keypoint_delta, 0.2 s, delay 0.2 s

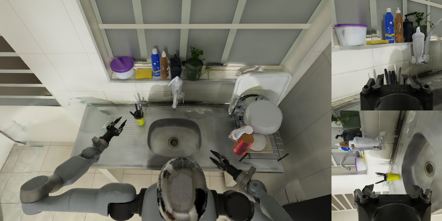R 248 1094 397, -68 17 71, 12 99 -12, 85. L -298 1062 625, 53 4 85, 85 4 -53, 39. Camera 1287, -2 84 54, 100 2 0

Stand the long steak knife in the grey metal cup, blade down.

R500500500499495501501504500 L476483455505500497498500502
